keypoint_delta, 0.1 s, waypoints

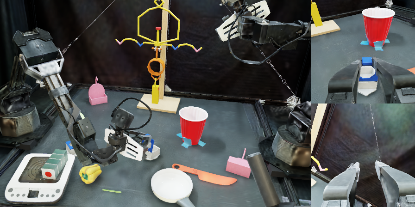R 241 181 924, -12 1 99, 84 -53 10, 25. L -10 529 760, 64 16 75, 76 -1 -64, 15. Camera 618, 2 47 88, 100 -4 0

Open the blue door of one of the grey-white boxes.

R501499500495503499502499500 L498530486485452518507452498
